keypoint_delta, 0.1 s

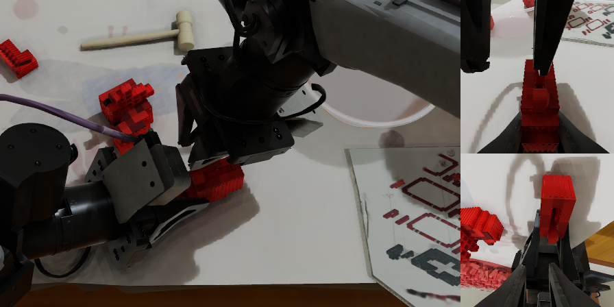R -7 605 290, -43 89 -12, 41 8 -91, 19. L -11 676 276, 85 37 37, 39 2 -92, 24. Camera 699, 4 90 43, 100 -4 0

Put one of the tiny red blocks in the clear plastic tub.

R502514497508504485504499493 L500500500491500522509500478
